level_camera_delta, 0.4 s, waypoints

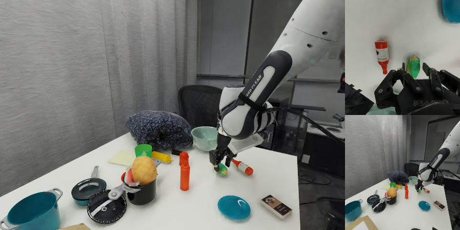R 198 452 662, -3 99 12, -88 3 -48, 57. Camera 487, 0 32 95, 100 1 0

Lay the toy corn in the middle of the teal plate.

R494517510500500501496
